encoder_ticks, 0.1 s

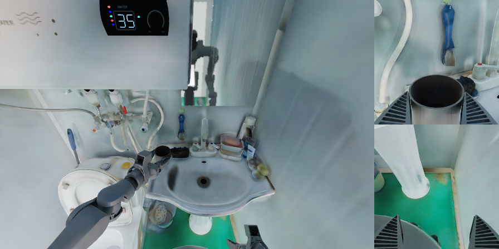R joints -90 0 1 -116 1 -47 -1, 299 -242 -102, 49 -2 -87, -2 -100 1, 119. L joints 72 33 8 -125 -23 23 4, 573 151 218, 90 -31 -30, -35 -93 -8, 86. Base. Camera 46 25 744, 84 -1 -54, -1 -100 0
1027,2046,2059,725,2059,1511,2039,119,2865,2425,2139,626,1781,2307,2091,86,0,0,2048

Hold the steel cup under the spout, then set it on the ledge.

1027,2046,2059,725,2059,1511,2039,119,2873,2427,2137,623,1780,2304,2090,80,0,0,2048
